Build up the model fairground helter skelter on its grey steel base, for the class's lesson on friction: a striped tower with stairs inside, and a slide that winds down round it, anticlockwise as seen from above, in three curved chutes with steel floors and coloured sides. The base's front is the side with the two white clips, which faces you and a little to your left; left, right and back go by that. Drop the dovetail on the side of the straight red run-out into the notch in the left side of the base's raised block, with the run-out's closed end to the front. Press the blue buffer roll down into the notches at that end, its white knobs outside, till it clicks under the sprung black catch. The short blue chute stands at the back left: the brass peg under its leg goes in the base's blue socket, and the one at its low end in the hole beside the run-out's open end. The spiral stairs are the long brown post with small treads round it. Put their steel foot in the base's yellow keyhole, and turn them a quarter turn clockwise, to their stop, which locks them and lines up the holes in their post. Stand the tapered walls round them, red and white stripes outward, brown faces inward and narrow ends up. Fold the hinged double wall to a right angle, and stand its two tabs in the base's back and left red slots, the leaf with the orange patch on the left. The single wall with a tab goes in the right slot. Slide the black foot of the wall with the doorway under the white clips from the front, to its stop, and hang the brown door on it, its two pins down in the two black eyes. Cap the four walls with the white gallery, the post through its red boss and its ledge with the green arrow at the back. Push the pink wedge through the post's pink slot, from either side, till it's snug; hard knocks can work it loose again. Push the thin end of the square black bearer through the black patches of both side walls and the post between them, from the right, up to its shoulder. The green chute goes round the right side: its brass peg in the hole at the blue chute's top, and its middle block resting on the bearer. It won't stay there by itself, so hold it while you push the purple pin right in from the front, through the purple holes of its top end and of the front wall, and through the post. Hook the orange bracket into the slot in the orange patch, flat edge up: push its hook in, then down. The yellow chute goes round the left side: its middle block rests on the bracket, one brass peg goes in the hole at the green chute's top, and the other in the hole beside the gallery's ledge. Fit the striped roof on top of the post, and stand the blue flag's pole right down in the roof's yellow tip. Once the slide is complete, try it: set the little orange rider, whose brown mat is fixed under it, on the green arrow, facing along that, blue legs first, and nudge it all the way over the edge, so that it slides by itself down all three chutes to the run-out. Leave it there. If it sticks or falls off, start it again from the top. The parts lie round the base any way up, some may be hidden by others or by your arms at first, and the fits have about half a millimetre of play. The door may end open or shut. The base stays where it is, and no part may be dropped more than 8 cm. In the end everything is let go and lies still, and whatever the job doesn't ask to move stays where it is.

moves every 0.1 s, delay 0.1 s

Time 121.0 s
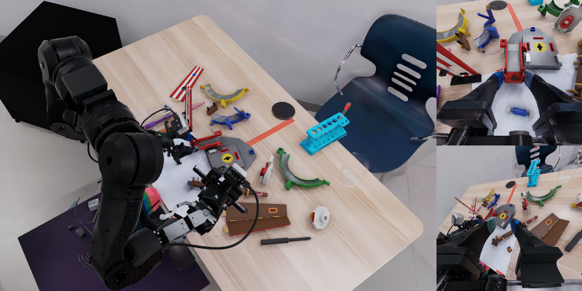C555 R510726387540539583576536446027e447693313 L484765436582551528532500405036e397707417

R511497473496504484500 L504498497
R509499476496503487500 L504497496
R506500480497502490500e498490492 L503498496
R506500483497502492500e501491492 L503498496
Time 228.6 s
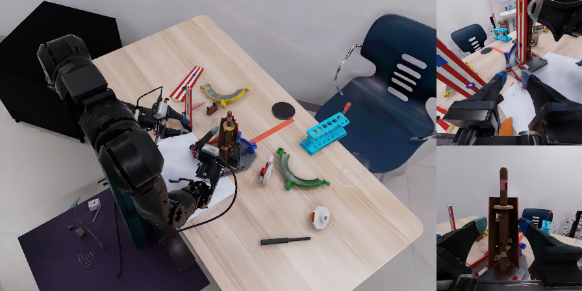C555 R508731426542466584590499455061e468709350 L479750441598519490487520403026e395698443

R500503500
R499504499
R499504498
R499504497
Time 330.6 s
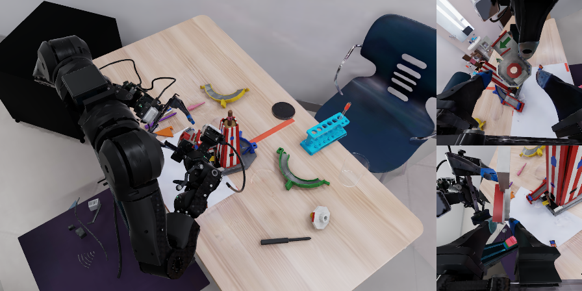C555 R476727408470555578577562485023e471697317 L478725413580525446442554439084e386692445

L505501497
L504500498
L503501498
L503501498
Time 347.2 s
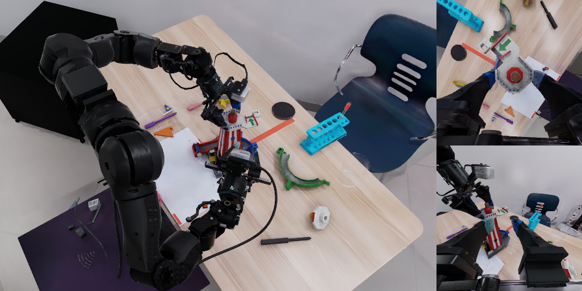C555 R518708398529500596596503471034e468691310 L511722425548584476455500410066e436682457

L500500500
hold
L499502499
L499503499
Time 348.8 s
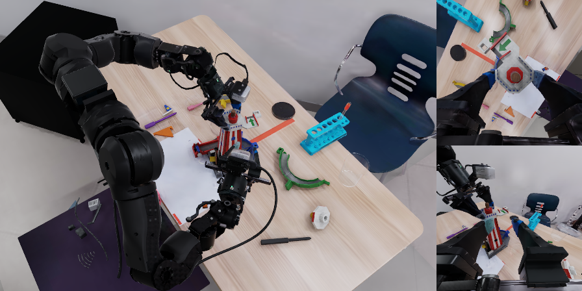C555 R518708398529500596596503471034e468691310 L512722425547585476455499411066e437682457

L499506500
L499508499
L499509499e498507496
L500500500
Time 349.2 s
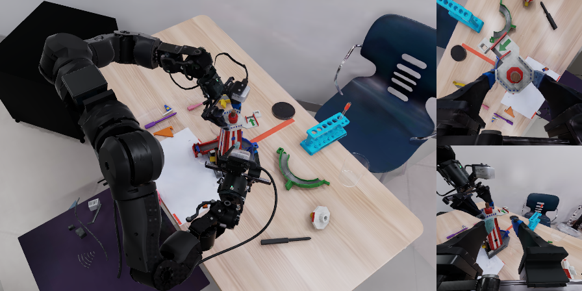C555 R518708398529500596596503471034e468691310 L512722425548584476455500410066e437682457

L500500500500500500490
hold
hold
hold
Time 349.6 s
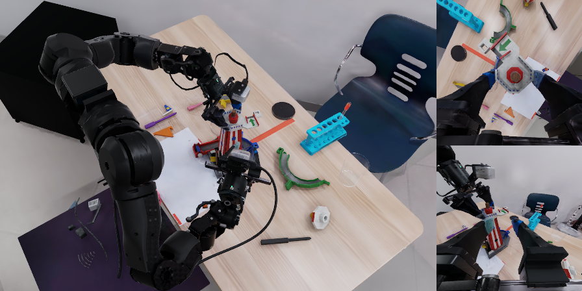C555 R518708398529500596596503471034e468691310 L512722424548584476456500410066e437683457

L500499501
L500496501500499500490
L500497501
L500497500
L500498500
L501498500
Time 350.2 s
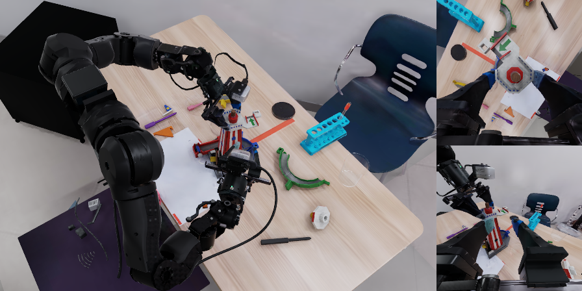C555 R518708398529500596596503471034e468691310 L512722425548585476456499410066e437683457

L501498500
L500498500
hold
L499502500
L499505500
L499505500
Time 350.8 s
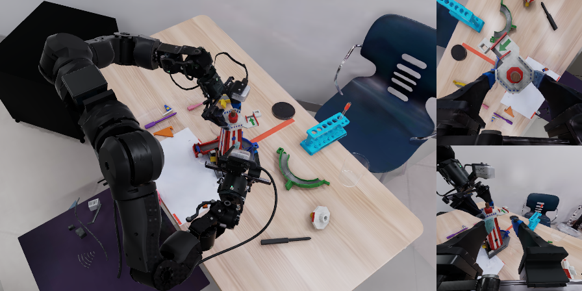C555 R518708398529500596596503471034e468691310 L512721425548584476456499410066e437683457

L499506500
L499506500
L499507500
L500500500
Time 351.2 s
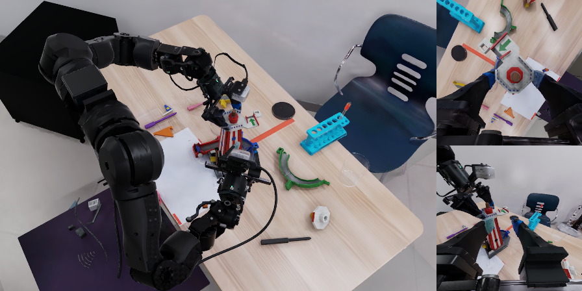C555 R518708398529500596596503471034e468691310 L512722425549584476456500410066e436684457

hold
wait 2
L498501501500499500490
L497500501501498499490
L496499501
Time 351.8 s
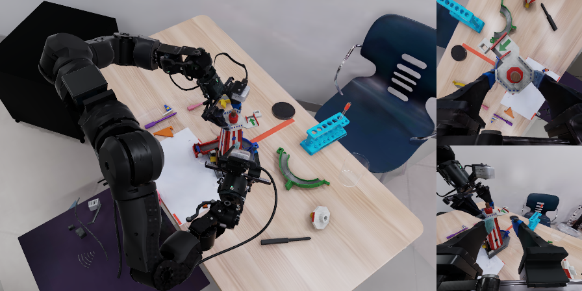C555 R518708398529500596596503471034e468691310 L512722425549584476457500410066e436684457

L495500501
L496502500
L497504499500501501490
L499504499
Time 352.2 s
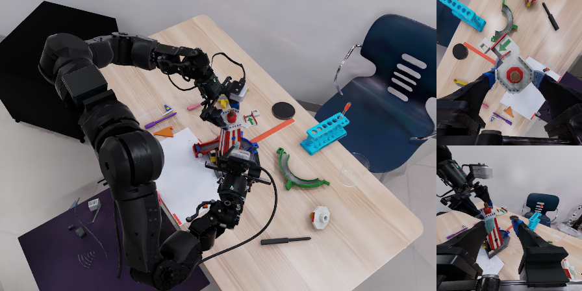C555 R518708398529500596596503471034e468691310 L511722425550584478458501409066e435684457

L499504499
L500504498
L500504498
L500504499
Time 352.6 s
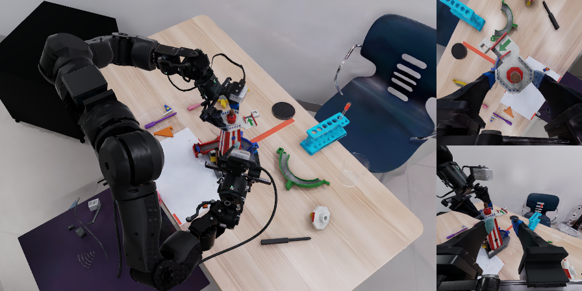C555 R518708398529500596596503471034e468691310 L511723425549584478458501409066e435684457

L500504499
L499504499
L499504499
L499504498
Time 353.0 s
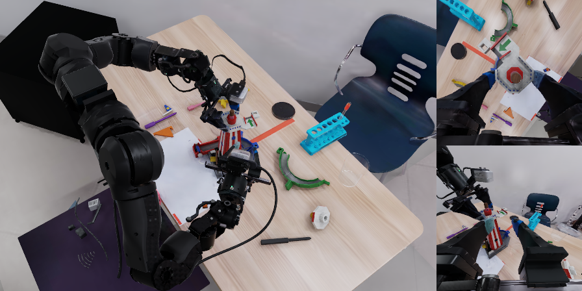C555 R518708398529500596596503471034e468691310 L511723425550584478458501409066e435684457

L499505499
L498505499
L498504499
L498504499
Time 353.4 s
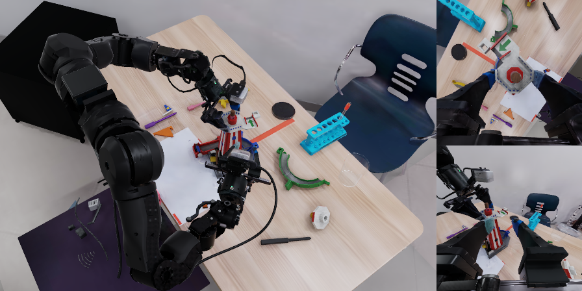C555 R518708398529500596596503471034e468691310 L511723425550583477458501409066e435684457

L498504499
L498504499
L498504499
L498504500
L498504499
L498503500
L499502500500500500490
L499502500500500500514
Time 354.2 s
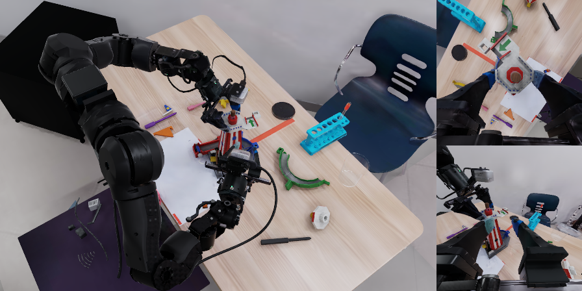C555 R518708398529500596596503471034e468691310 L511723425551583477458501409066e435685457

L499502500500500501510
L498502499500500501508
hold
hold
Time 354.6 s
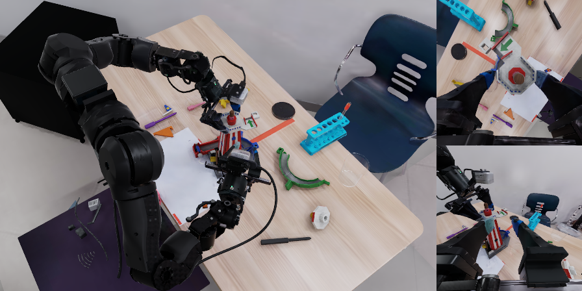C555 R518708398529500596596503471034e468691310 L511724425550584478458501409074e435685457

hold
L498496500
L497493501
L493487504
L491481507
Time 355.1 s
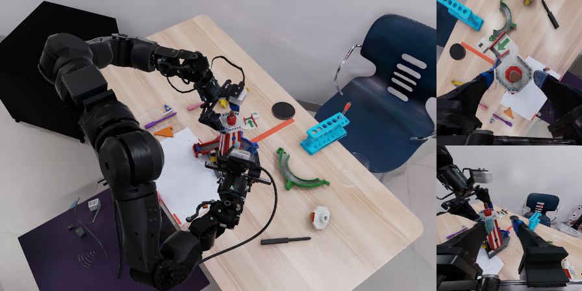C555 R518708398529500596596503471034e468691310 L510724424549584477457500410074e434684457

L487479512500498499500
L484479516500496500500
L480491524500491501500
L478501530499487502500
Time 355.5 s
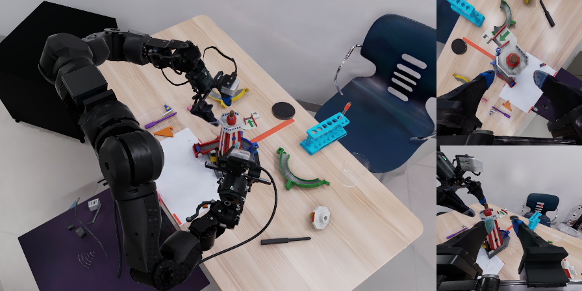C555 R518708398529500596596503471034e468691310 L504717428549584477460499408074e429682460

L479506527499488503500
L481512527498487503500
L483515528498486502500
L484514525498488503500
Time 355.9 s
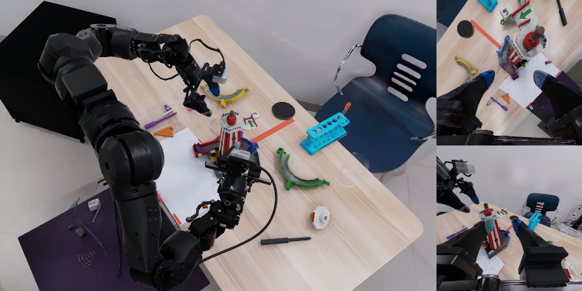C555 R518708398529500596596503471034e468691310 L497720438550585484475496403074e420681463

L485517524499488503460
L487520526499485502460
L487520524499487503468
L487523523500488503487
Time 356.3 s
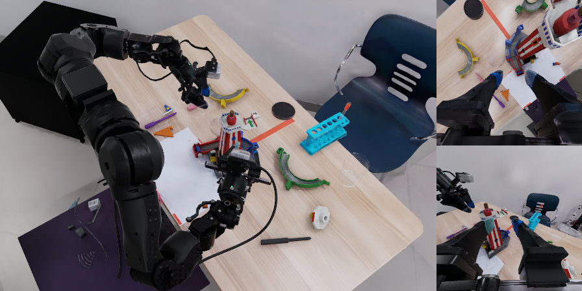C555 R518708398529500596596503471034e468691310 L492726446549587491492494401039e414682463

L488525524500487503495e489508494
L487524521500488503500e490508494
L487525519500487503500
L486528520501487503500
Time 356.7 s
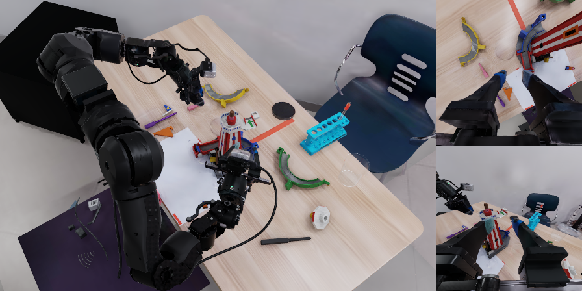C555 R518708398529500596596503471034e468691310 L488735455547588499508494400030e410684461

L488525520502488503500
L487525520502488503500
L488526523502487503500
L489523519501488503500
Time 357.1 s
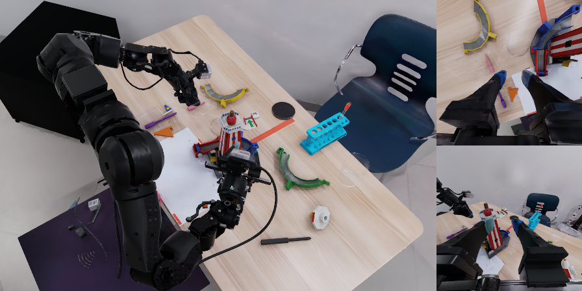C555 R518708398529500596596503471034e468691310 L483745464543590509525498403030e408686460

L492522520501488502500
L493521523502487501500
L493518522502488501500
L496515519502490501500
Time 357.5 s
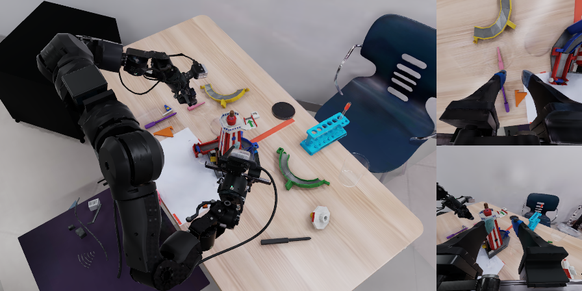C555 R518708398529500596596503471034e468691310 L479753472538591518541501409030e409688458

L499512517501491500500
L500509515501492499500
L502508512501494499500
L503508508500496499500
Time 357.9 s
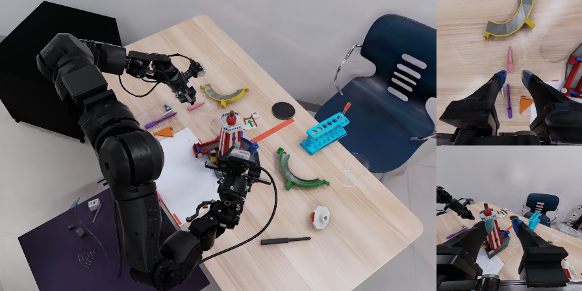C555 R518708398529500596596503471034e468691310 L478758479535590524551504414030e411690457

L504506506500497499500
L504504505
L505504504
L507504504
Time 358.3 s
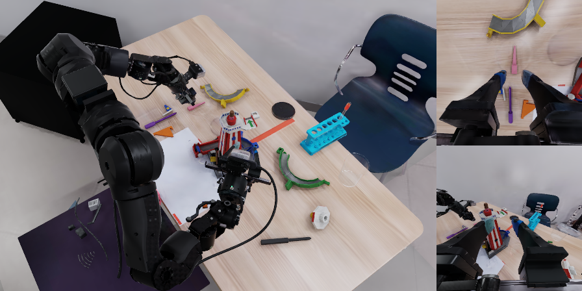C555 R518708398529500596596503471034e468691310 L477762481533591526554504416030e412691456

L508504503
L508502502
L506500501
L505498501
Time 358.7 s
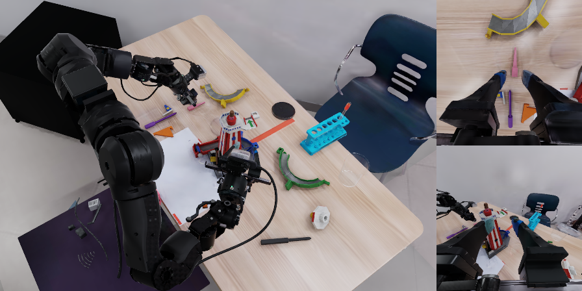C555 R518708398529500596596503471034e468691310 L478764482533591525554504416030e414692455

L504498501
L504497501
L504497501
L503498500
hold
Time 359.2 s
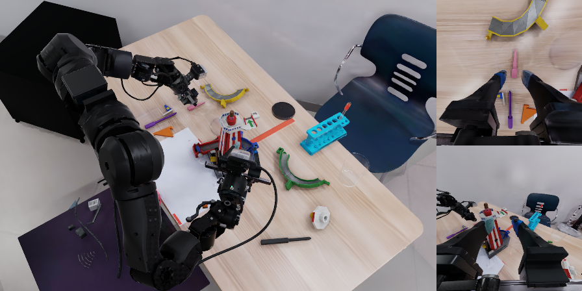C555 R518708398529500596596503471034e468691310 L479764482534591526554504416030e415693455

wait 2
L504507502
L508513504
L509516504500499499500
L510515503
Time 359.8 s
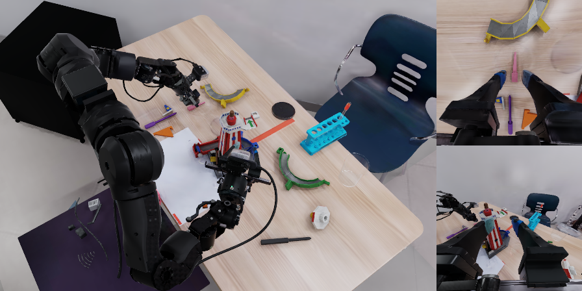C555 R518708398529500596596503471034e468691310 L481766483535590526554504416030e418693454

L507513502
L506510501
L504507501
L503506501
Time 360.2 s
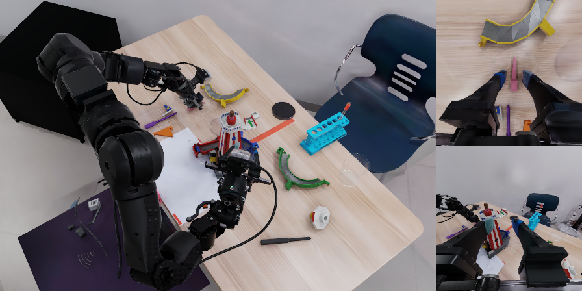C555 R518708398529500596596503471034e468691310 L483771485535590526555503416030e423695452

L502504501
L502503501
L501502500500501500471
L501501500500500500471
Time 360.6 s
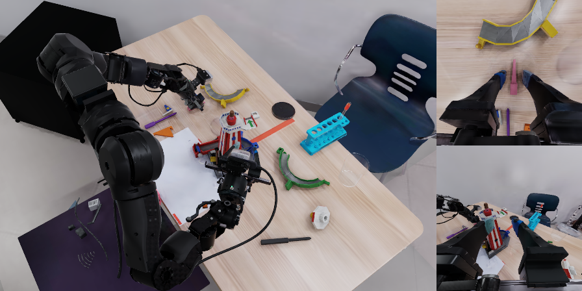C555 R518708398529500596596503471034e468691310 L484773485535590526554503416024e426695451

L500500500499500500484
L500500500500500500494
L499501500500500500494
L499501500500500500494
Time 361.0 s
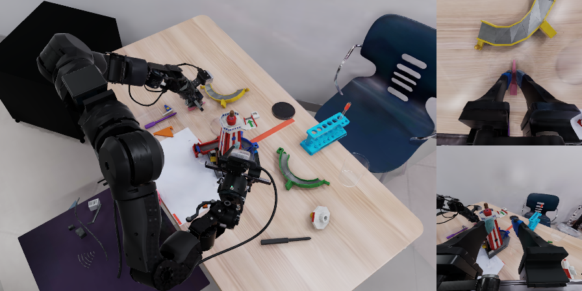C555 R518708398529500596596503471034e468691310 L484773485536590526554503416008e426695451

L499498501
L498495502500499500494
L498491502
L496490503
L496486503
L496484501
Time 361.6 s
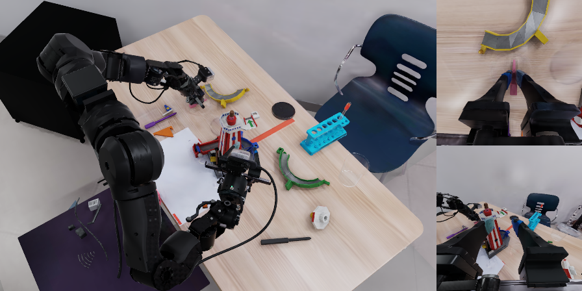C555 R518708398529500596596503471034e468691310 L486768485537589526554503416008e424694452

L496481502
L496480503
L495487503
L496495503
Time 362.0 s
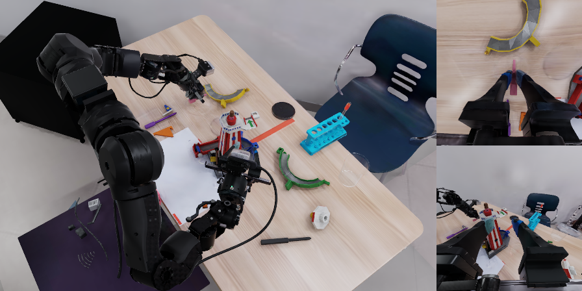C555 R518708398529500596596503471034e468691310 L486761485537589526554503416008e420692455

L496500501
L496501501
L496501501
L496502501
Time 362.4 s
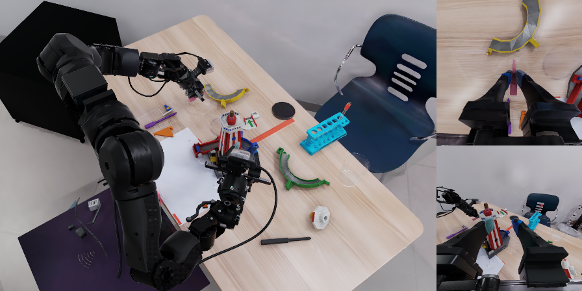C555 R518708398529500596596503471034e468691310 L485761485537589527554503416008e419692455

L498501500
hold
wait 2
R495498506499500496500 L500496498498498497494
R489497512498500492500 L501491497496496494494
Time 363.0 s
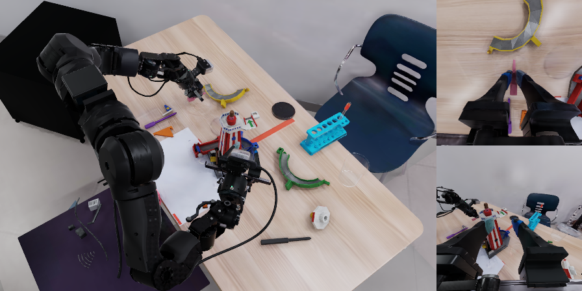C555 R518709398529500596596502471034e468692310 L485761485537589526555502416008e419692455

R480497522497500488500 L502484495494494491494
R476498528496501485500 L502480493492492488494
R474499531497501484495 L502478492491491486494
R475500531497501483495 L501479493491491487494
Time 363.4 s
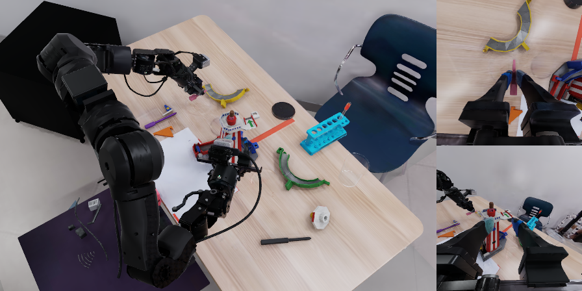C555 R512709406531501595593481470034e466695313 L486754482547586520561485423008e413692456

R475503530496501484500 L500480492491492488494
R476503530495501484500 L501479492492492487494
R476504529495501484500 L501480492492492487494e483511485
R477505529495501484500 L501481491491492487494e485515481
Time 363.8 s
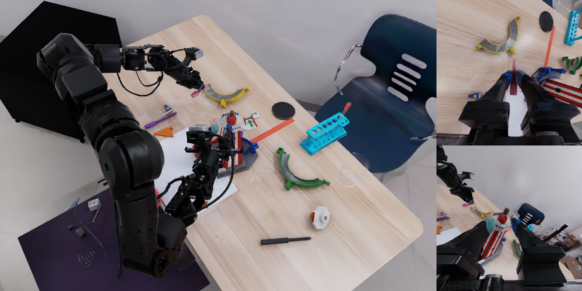C555 R502711417533501595585456471030e463700320 L488745480560578516565464434008e406692455

R477506529494501484500 L502482487489491487494
R478508529493501484500 L503484482488492487494
R479506530493501484500 L503481487490492487494
R479507530493501484500 L503480488490491487494e494517474
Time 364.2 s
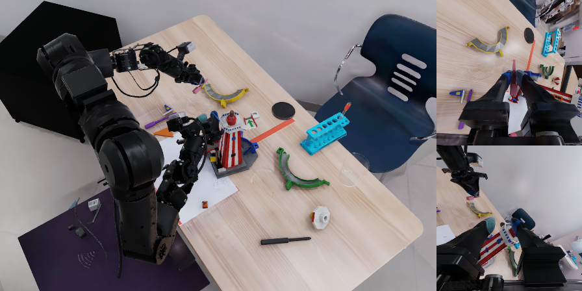C555 R493713429534501594571434475030e461705328 L489736476572568514564443448008e401696449

R480506530494500484500 L503480488490491486494e497520469
R481507528495500485500 L504482485488491486494
R488504519497500491500 L502492488492495492494
R490504516498500493500 L503488491493495491494
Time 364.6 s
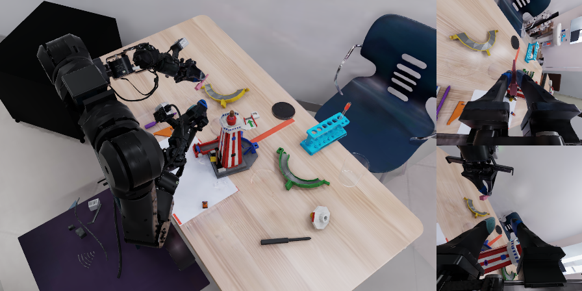C555 R486715439535501594554418481030e459708337 L490728473581557515558428462008e400701440

R492504516498501491500 L504484492492493489494e507515471
R492504513498500494500 L503487493494494491494e511516470
R496503512499500497500 L503491491493495492494
R499502512499500497500 L503492492494496493494
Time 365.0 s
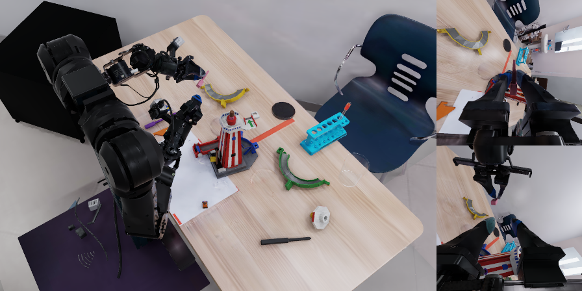C555 R483717445535500594546413483030e459709342 L490723471586548517551419472008e401705433

R499500513500500497500 L503492494496497494494
R500500508 L502495497497498497494e512508482
R501500506e509500506 L502496498498498497494e515508480
R501500507e511500506 L504493497497497495494
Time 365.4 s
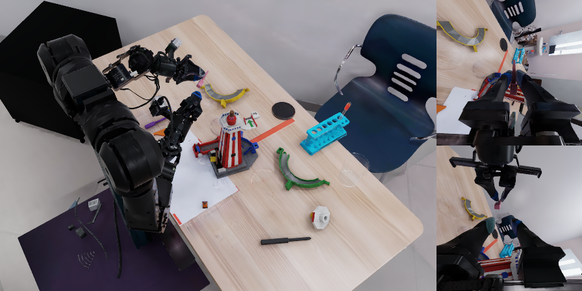C555 R483717448535500594543411483030e460709346 L490721470587546518549415478008e403707428

R502499508 L504492495497498495494
R502502505 L503494497498498497494
R501501503 L503494498498498497494e512504486
L502495498498498496494e513504485
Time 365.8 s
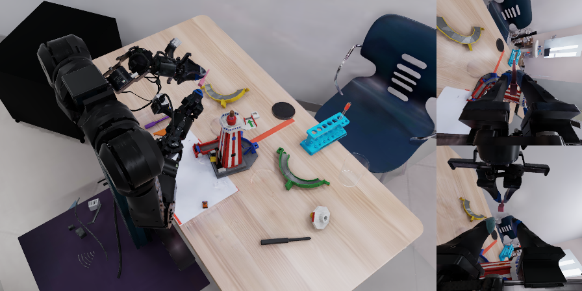C555 R484717450535499594543411484030e463709348 L491719469589542519546413481008e405709424

Re506500501 L503495497497499496494
Re506500501 L503496498
L502497499
R501502499 L502497500
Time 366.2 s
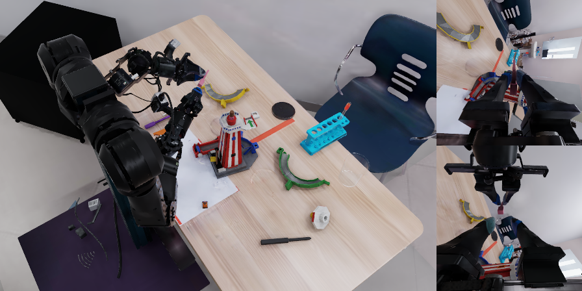C555 R484716451534499594543411483030e464709348 L491719468589541519544412484008e407709420

R501502499 L502497500
L502497500
L502498500
L502499500
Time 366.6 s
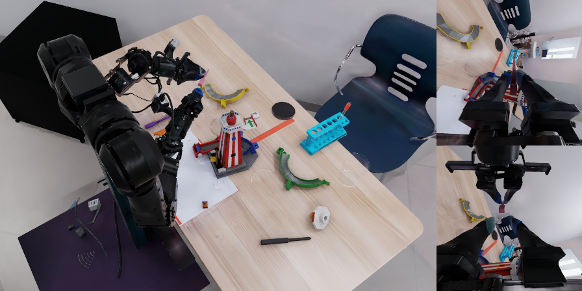C555 R484717451535499594543411483030e464709348 L491718468589540519543411484008e408709420

hold
hold
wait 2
R500500506
R501501512500501500500
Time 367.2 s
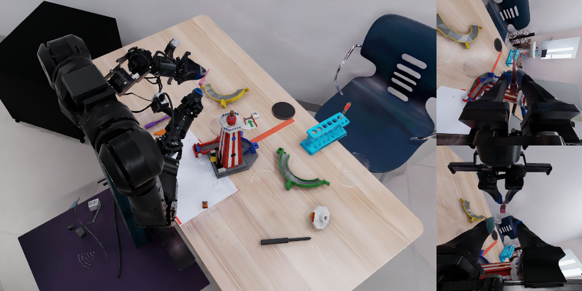C555 R484717451535499594543411483030e464709348 L491718468590540519543411484008e408709420

R501500511
R500499510
R501500509
R501499509e510498509
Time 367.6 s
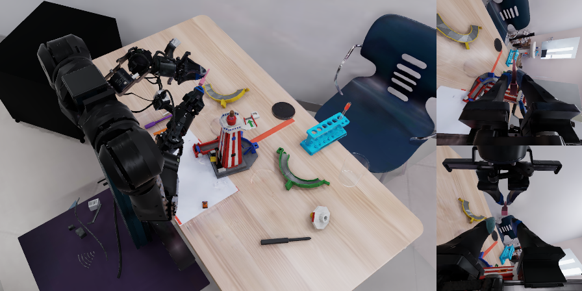C555 R485718454536500593543411484030e465709352 L491718468590540519543411484008e408709420

R502498509e512498509
R501498509
R501500505
R500499504
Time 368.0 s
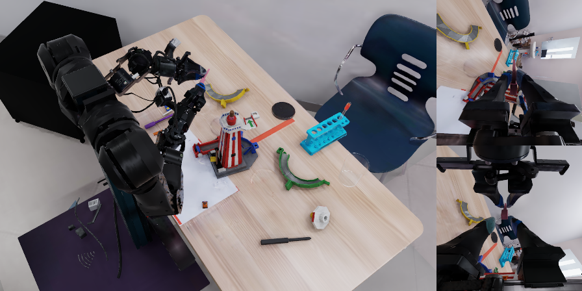C555 R486718457536500593543411483030e468708355 L491718468590540519543411484008e408709420

R500498505
R500499505e509498505
R500499504e510498505
R499498503500500499470
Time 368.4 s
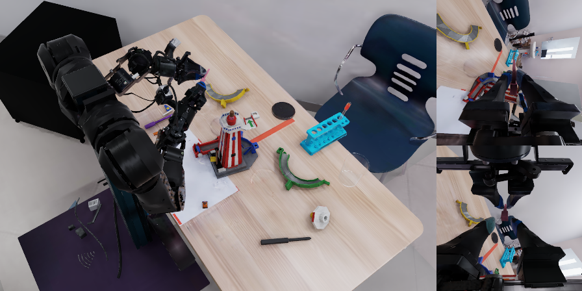C555 R486718459536499593543412483030e469708356 L491718468590540519543411484008e408709420

R501501500499500500470
R500500500500500500483
R499500500500500500488
R499500500500500500488
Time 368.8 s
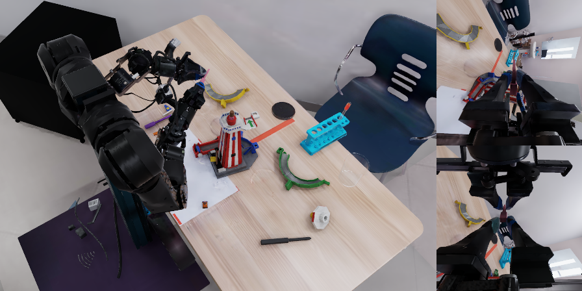C555 R486718459536499593543411483013e470708357 L491718468590540519543411484008e408709420

R499500500500500500488
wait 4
L500500500500500500514
L500499500500500500514
L500500500500500500511
hold
hold
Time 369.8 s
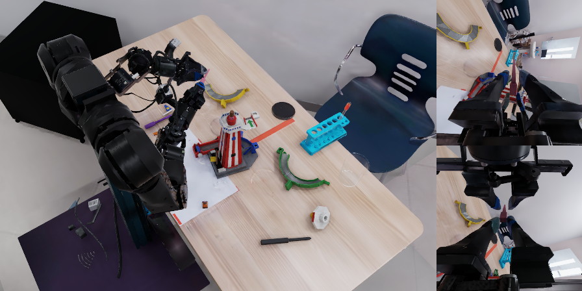C555 R487718459537499593543411483013e470708357 L491718468590540519543411484020e408709420

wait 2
L495499499
L491498499
L482494497
L474493495
